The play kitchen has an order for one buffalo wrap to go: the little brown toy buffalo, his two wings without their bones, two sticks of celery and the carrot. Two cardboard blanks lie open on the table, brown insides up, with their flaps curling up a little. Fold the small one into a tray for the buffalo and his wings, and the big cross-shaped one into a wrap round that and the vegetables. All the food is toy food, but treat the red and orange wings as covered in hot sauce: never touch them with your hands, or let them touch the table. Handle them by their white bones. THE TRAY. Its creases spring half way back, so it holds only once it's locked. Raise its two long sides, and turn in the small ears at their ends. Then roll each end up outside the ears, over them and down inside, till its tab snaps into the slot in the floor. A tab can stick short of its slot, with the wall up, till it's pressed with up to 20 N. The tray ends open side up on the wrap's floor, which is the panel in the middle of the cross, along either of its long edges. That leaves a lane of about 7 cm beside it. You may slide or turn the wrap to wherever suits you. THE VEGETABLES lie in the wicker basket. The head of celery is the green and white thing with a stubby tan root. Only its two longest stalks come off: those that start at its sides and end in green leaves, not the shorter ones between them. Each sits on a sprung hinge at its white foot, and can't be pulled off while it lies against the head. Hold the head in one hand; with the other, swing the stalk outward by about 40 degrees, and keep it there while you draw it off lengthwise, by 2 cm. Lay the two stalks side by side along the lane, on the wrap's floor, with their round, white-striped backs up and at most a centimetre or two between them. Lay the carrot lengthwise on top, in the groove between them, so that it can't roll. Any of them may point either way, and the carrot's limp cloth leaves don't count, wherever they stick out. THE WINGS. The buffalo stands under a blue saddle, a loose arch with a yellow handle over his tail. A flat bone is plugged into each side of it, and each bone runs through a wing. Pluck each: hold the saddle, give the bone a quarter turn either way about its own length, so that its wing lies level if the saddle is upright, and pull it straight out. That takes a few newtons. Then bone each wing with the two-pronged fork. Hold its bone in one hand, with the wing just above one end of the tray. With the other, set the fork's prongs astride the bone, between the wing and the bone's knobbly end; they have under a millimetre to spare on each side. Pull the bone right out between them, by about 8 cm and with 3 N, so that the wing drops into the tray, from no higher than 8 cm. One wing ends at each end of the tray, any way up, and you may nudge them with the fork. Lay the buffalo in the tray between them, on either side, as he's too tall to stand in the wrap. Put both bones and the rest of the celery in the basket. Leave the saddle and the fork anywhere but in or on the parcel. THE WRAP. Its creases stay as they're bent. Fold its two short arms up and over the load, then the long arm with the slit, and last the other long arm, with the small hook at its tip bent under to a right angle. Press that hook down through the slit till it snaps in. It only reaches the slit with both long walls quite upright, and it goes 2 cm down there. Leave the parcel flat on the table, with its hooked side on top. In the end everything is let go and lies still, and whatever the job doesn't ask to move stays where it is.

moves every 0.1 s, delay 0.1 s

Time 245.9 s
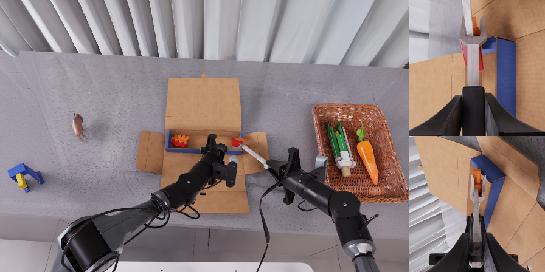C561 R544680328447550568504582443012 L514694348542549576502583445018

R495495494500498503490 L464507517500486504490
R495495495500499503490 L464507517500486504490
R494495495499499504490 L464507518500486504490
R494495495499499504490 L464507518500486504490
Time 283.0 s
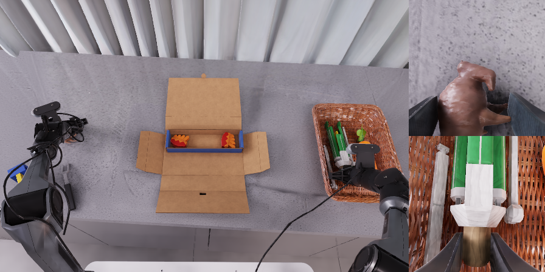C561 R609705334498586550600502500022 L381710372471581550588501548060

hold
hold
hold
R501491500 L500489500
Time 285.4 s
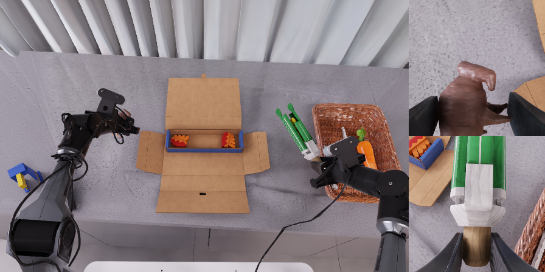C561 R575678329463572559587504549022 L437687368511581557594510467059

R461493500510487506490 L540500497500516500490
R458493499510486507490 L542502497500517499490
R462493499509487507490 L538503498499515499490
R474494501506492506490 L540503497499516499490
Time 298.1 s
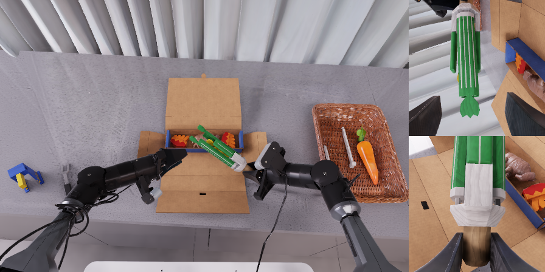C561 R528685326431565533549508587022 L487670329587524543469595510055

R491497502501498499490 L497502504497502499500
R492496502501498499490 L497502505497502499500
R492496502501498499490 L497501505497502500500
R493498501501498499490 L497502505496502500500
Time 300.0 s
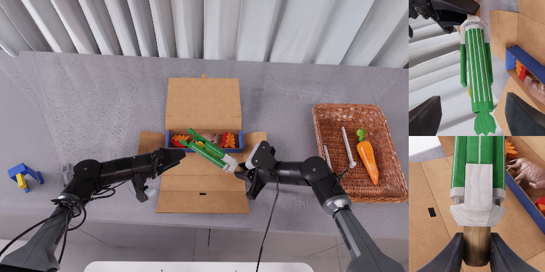C561 R523686326429565528545510589022 L486669328590526536468594512055

R502496501 L499501503
R502496501 L499501503
R501496501 L499501503
R501496501 L499501503
R501496500 L499501503
R501497500 L499501503
R501497500 L500501503
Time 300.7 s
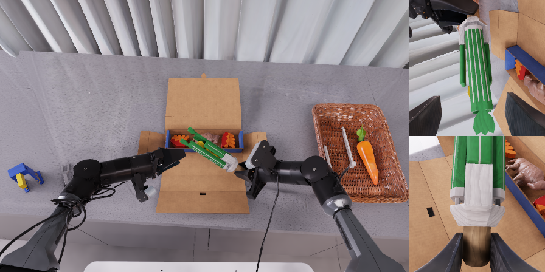C561 R523686326430565529545509589022 L486670329590526536468594511055

R501497500 L500501502
R501497500
R501497500
R501497500
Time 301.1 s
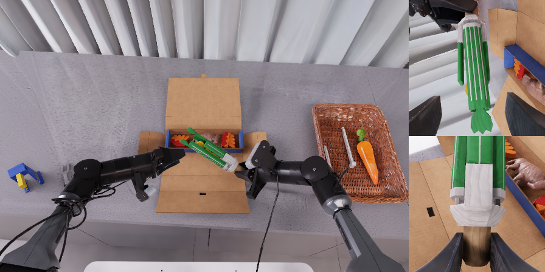C561 R523686326430565529545509589022 L485670329589526537468594511055

R501498500
hold
hold
hold
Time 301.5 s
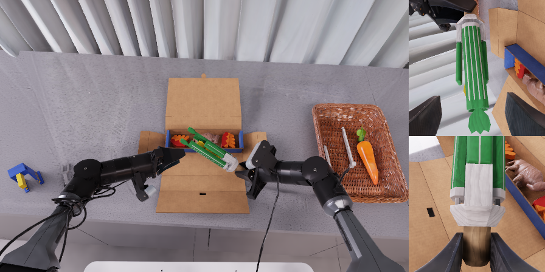C561 R523685326430565529545508589022 L485670329589526537469594510055

hold
L507501504500500499500
L513502509
L511502508
L512501507500501499491
L513500506500502499491
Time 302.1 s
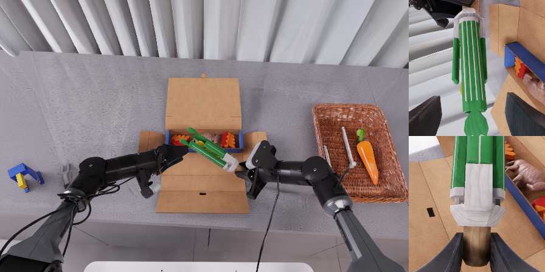C561 R523685326430565529545508589022 L488671332589525538469595509053

L514499505501502499495
L510498502
L508498502
L508498502501502499500
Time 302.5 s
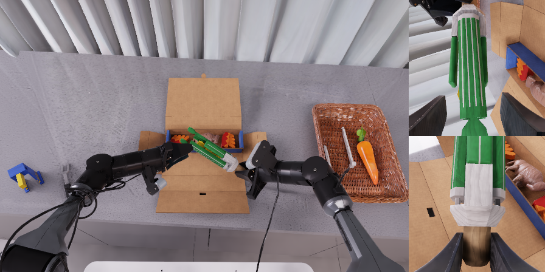C561 R523685326430565529545508589022 L491672334589525537470595508046

L510497502
L510497502
L510497501
L508496500
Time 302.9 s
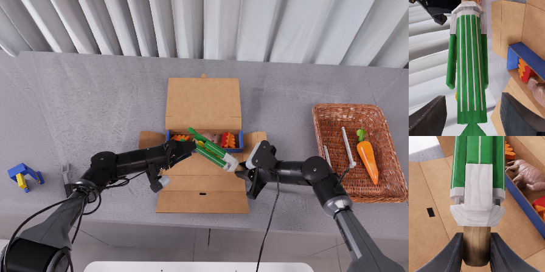C561 R523685326430565529545508589022 L493673336590525537471595508046

L506496498
L504495497
L503495496
L503495496
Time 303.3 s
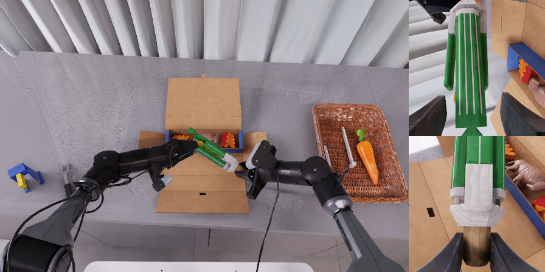C561 R523685326430565529545508589022 L494673337590525537471595508046

L503494496
L503495496
L503495496
L503495496
L503495496
L503494496
L503495496
L503495496
L503495495
L503495495
L503495495
L502495495
L502495496
L502495496
L502495496
L502495496
L502495496
L502495496
L502495496
L501496497
L501496497
L501497498
L501497498
L500497498
L500498498
L500498498
L502497497501501499494
L503495496502501499494
L503496496501501499488
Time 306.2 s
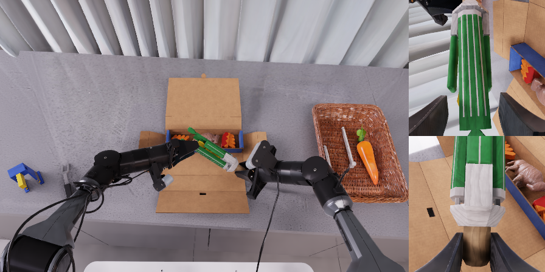C561 R523685326430565529545508589022 L495673337590524536471595509042

L502496496501501499491
L501497497500500499495
L500498498
L500498498
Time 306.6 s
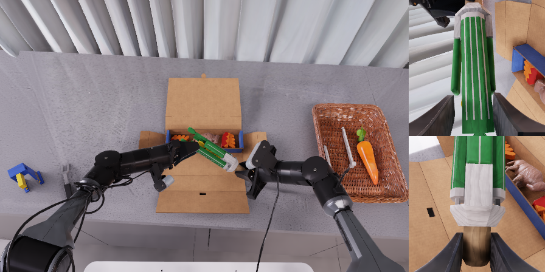C561 R523685326430565529545508589022 L495672336590523536471595510032

L500499498
L500499498500500500494
L500499498500500500494
L500499498
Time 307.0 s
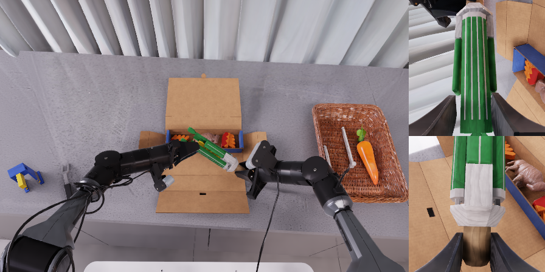C561 R523685326430565529545508589022 L496672336590523536472595510028

hold
hold
hold
L500501499500500500494
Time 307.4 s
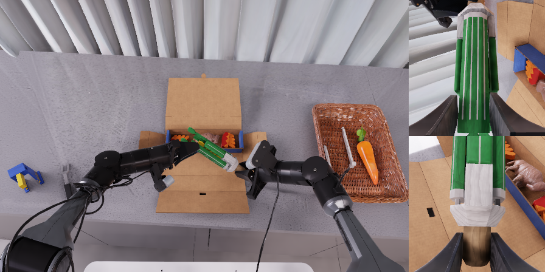C561 R523685326430565529545508589022 L496671336590523536472595510026

L500501499499500500494
L500501499499500500495
L500501500499500500505
hold
L500501499499500500490
hold
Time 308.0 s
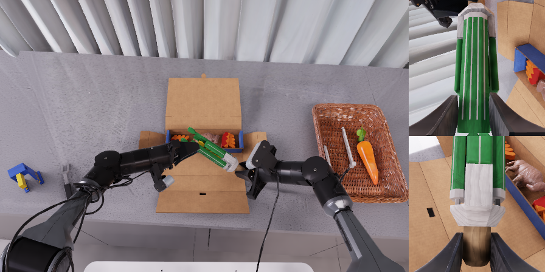C561 R523685326430565529545508589022 L496671336590523536472595511026

hold
hold
hold
R500501499498507501490
R501501498496514501490
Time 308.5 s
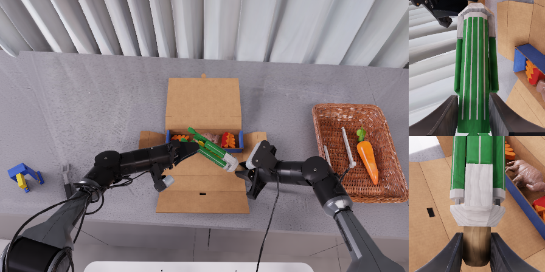C561 R523685326430565530545508589022 L496671336590523536472595510025

R502502498494521502490
R502502498493523502490
R503502499493524502490
R503501501494525502490
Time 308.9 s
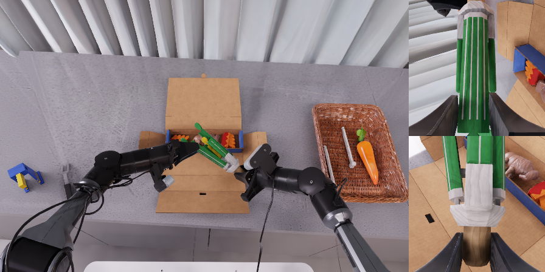C561 R523685324436566539561513578022 L496671336590523536472596509025

R502500502495525502490
R502498504496525503490
R501496505497524503490
R500494506498524503490
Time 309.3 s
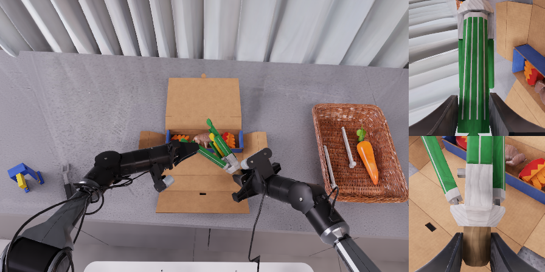C561 R523685322446569548578521559022 L495672336590523536472595509025

R498493506499523503490
R496492506499522504490
R500494508501515501490 L498496503501499499490
R504497510503508499490 L495495506501498499490
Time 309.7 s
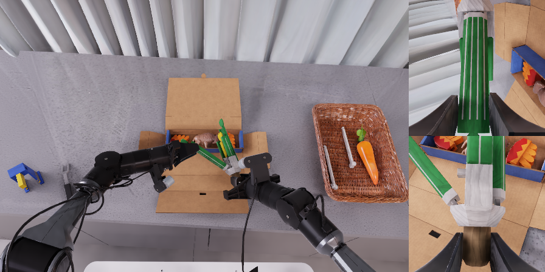C561 R522686320457572554589527536022 L495672336590524536471595509025

R505497511505503498490 L496495506
R506499511505502496490 L495494507501497498490
R508501510505501495490 L494493508501496498490
R510503511504501494490 L493492508502496498490
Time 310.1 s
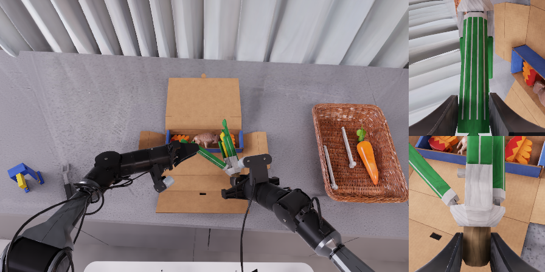C561 R522686320458573554591528532022 L495672336590524536471595510025

R512504511504501494490 L493492508501496498490
R514506511504501493490 L492491509501496498490
R516508511503502492490 L490491510501495498490
R515507511503502493490 L491490510501495498490
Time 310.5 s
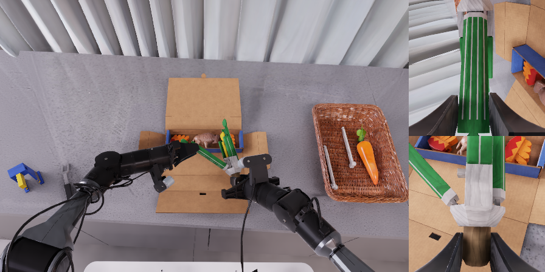C561 R522686320459573555591527532022 L495672336590524536471595510025

R514507511503502493490 L491490509501495498490
R513506511503502494490 L492490508501496498490
R512505511503502495490 L493490507501496498490
R511505511503502495490 L493490507501497497490
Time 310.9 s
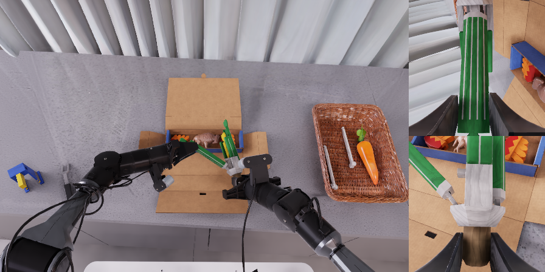C561 R523686320460574554591526532022 L495672337589524538470595510025

R511504511504501495490 L494490506501497497490
R510503512505501496490 L496491504501498497490
R506500512506500496490 L497493503
R503496513507499497490 L497496504
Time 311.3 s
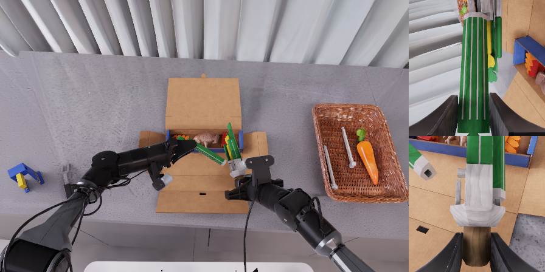C561 R525689319463577553592525529022 L494670337589522539472595510025

R502495513507499497490 L497497504
R502495513507499498490 L497497504
R502495514508499498490 L497497504
R502495514508499498490 L497498504
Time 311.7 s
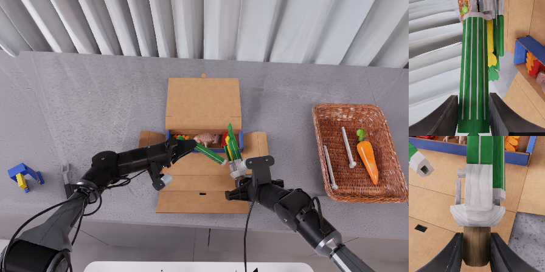C561 R526689319463577552593524529022 L494670337589522540472595510025

R501494514508500498490 L498498503
R501494514508500498490 L499498502
R501494514508499498490 L499499502
R500494513508499498490 L499499502
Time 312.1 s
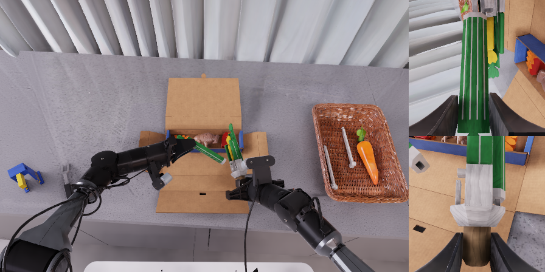C561 R526689319464577552593524528022 L493670338589522540472596510025

R500494513508498498490 L499499502
R500494513508499498490 L499499501
R500494513508498498490 L499499501
R500494513507499498490
R500494513508498498490
R500494513508499498490
R500494513508499498490
R500494513507499499490
R500494513507499498490
R499494513508498498490
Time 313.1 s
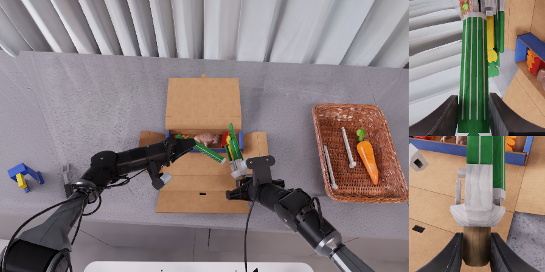C561 R526689319464577553593524528022 L493670338589521541472596510025

R500494513508499498490
R499494513507499498490
R502489516515497497490 L501503502499494499490
R506483518523495496490 L502507504499487497490
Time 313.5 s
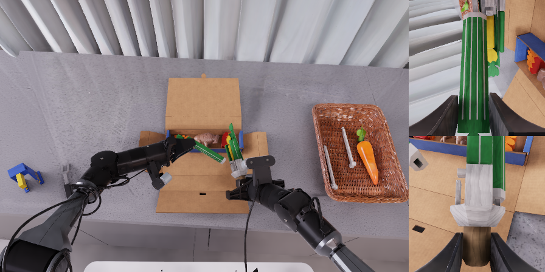C561 R526689319465577553593524528022 L493669338589521541473596510025

R508478520529494496490 L503512506497482497490
R507473520532493496490 L504516506496480498490
R505472520533492496490 L504516507494480500490
R504471518532491496490 L504514507494481502490
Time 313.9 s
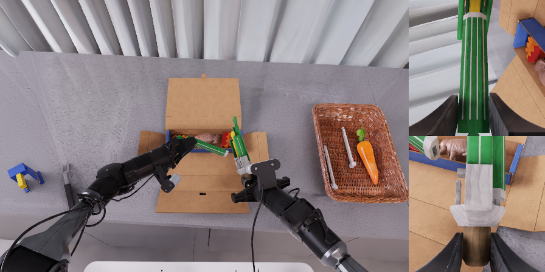C561 R530687322466567566593513535022 L494672341579519558475597503025

R503470516532490497490 L504513507492482503490
R504469516531489497490 L504513506491484504490
R504468515531489496490 L504512506488486504490
R504468513531489495490 L505508506487489503490
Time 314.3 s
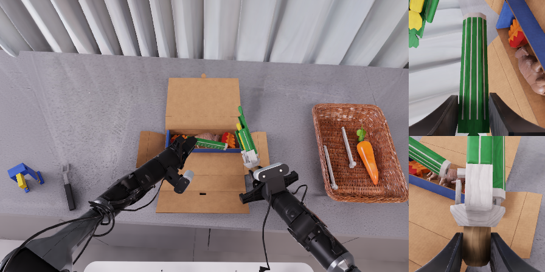C561 R535682326465550580591499541022 L493677344563529572473595485025

R504468511531490493490 L505508504486491502490
R504467511531492493490 L506511503484492502490
R508467512530493493490 L505513502483492502490
R510467512530492493490 L504512503483492502490
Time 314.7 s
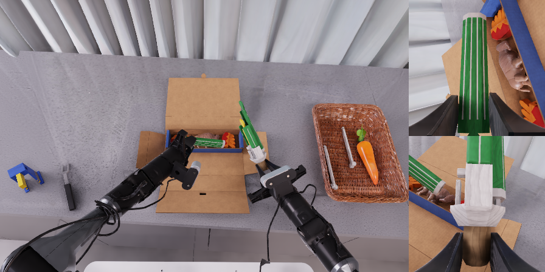C561 R540678329463533587588482545022 L492681346550545574477590462025

R511468511528490492490 L503512503483493501490
R509470510526488492490 L503511503484494501490
R510471511523485492490 L502511503484496500490
R511472511521483492490 L500511503483497499490
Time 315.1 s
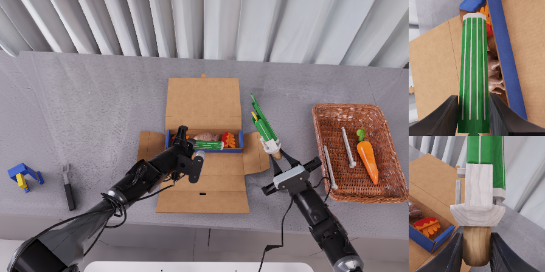C561 R549671334463515592584463540022 L492686346542561567485577438025

R509472510518480492490 L500511502483499498490
R506472508515479493490 L497510503484499498490
R502478504510481496490 L497507503489500499490
R496486500517486482490 L497509502488501498490
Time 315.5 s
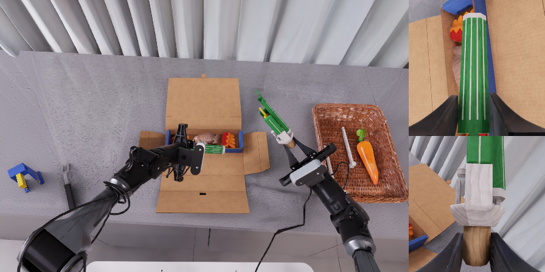C561 R556664339452505588573447543022 L493690346544573552492561421025

R493491497525491468490 L497511501486501496490
R492493497533493456490 L497514500483502493490
R494493498534495455490 L498514498483503492490
R494493498526495468490 L499510498488503495490
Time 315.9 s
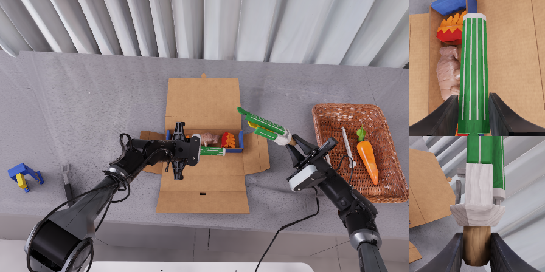C561 R556663339447505585542415532022 L493693346550577539499545411025

R495494498524495472490 L499509497489504495490
R495493498525495470490 L500509495488504493490
R495493498524495471490 L499509494488505493490
R494493498527495467490 L501509492487505491490
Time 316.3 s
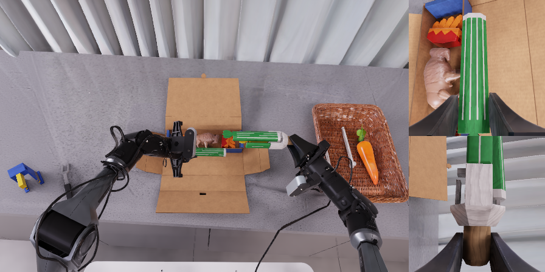C561 R556663339447505585503400508022 L493696346558576528503532405025

R494493498531495462490 L502509491485506488490
R494493498525495471490 L502506491488506491490
R494493498515495485490 L501504490493506495490
R495493498506496498490 L501501490497505499490
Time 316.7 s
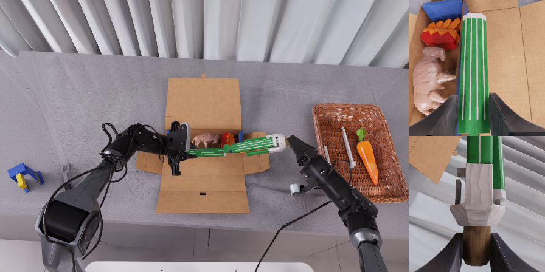C561 R556663339447505584464408483022 L493698347567572518506519402025

R495493498503496502490 L501500489498505500490
R495493498502495503490 L501501488498505501490
R495493498502495503490 L501502489498505501490
R495493498502496503490 L501502489498505501490
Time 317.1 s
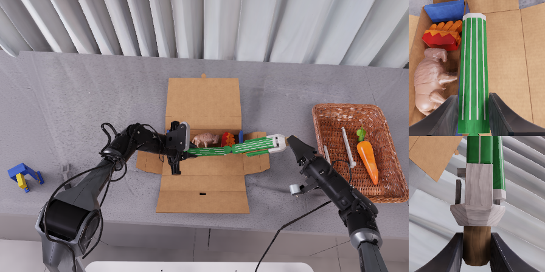C561 R556663339447506584461410481022 L493698347568571518507519402025

R494493498502496504490 L501502488498505501490
R494493498502496504490 L501502488498505501490
R494493498502495504490 L501502489498505501490
R495493498502496504490 L501502489498505501490
R494493498502496504490 L501502488498505501490
R494493498502496504490 L501502488498505501490
R494493498502495504490 L501502489498505501490
R495493498502496504490 L501502489498505501490
R494493498502496504490 L500502489498505501490
R494493498502496504490 L500502488498505501490
R494493498502496504490 L501502488498505501490
R495493498502496504490 L500502489497505501490
R495493498502496504490 L500502489497505501490
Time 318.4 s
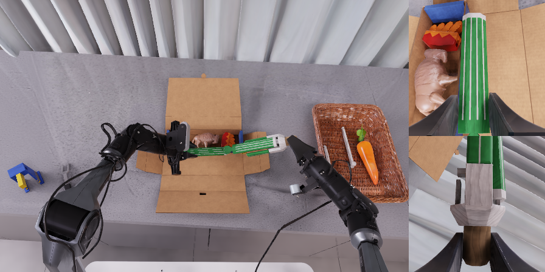C561 R556663339447506584461410481022 L493698347568571518506519402025

R495494498502496504490 L501502488497505501490
R496495499502496503490 L501502488498505501490
R496495499501497503490 L501502489498505501490
R497495499501497503490 L501502489498505501490
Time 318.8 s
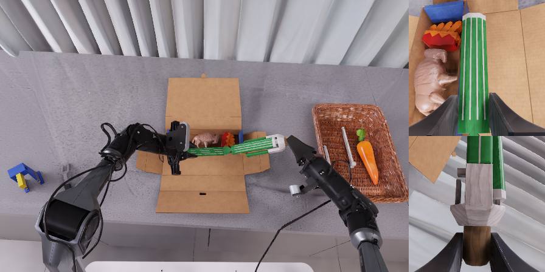C561 R555663338445505584461410480022 L493698347568571518506519402025

R497495499501497503490 L501502489498505501490
R497495499501497503490 L501502489498505501490
R497495500501497503490 L501502489498505501490
R497495499501497503490 L500502490498504501490
R498496499501498503490 L500502492498503501490
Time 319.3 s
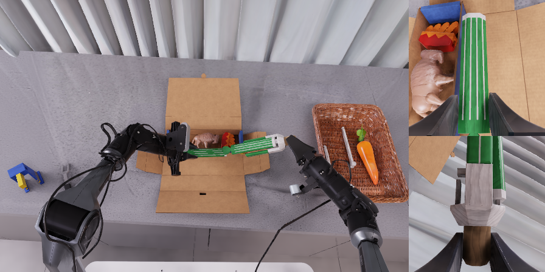C561 R555662339445504583462410479022 L493698346569571516505518402025

R499497499 L500501495
R499497500 L499501496
R499497500 L499501497
R499498500 L499501497
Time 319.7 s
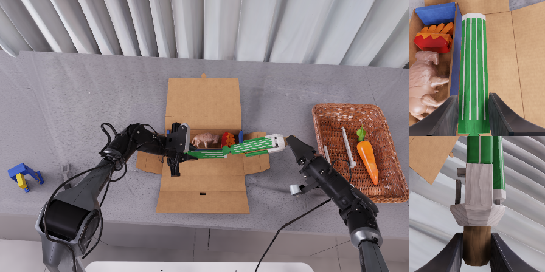C561 R555662338444504583463410479022 L493698345569571515503517402025

R499497500 L499501497
R499497499 L499501497
R499497499 L499501497
R499497499 L499501497
R499497499 L499501498
R499497499
R499497499
R499498500
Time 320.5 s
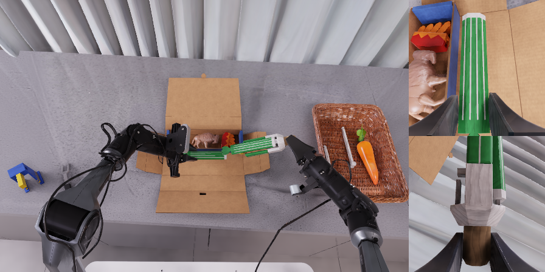C561 R554662338444503583463410478022 L493699345569571514502517401025

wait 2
L500507500
L501514500
L501513500
L501515502
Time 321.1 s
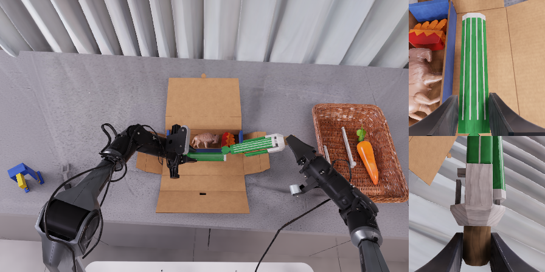C561 R554662338444502583464409478022 L493700344568572513501516401025

L501516503500500500490
L501516502
L501513502
L501511501
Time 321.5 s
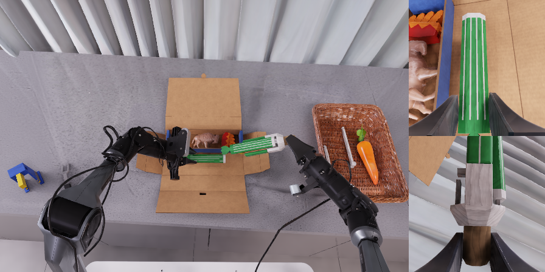C561 R554661338443502582465409478022 L493704344568572513501517401025

L501511502
L501512502
L501513501
L501513501
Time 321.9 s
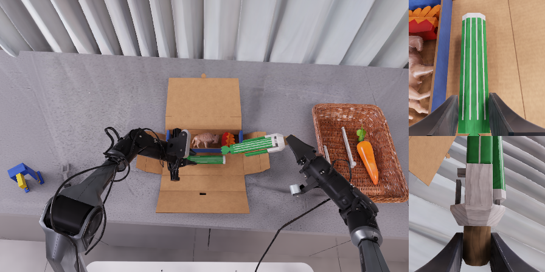C561 R554661338443502582465409478022 L493706344568572513501517401025

L501509501
L501506501
L501505500
L501504500
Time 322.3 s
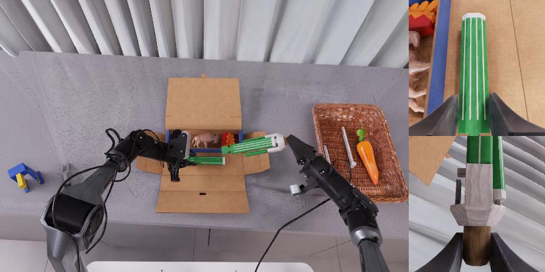C561 R554661338443502582465409478022 L493708345568572513501517401025

L501504500
L501504500
L501504500
L501504500
L501504500
L501503500
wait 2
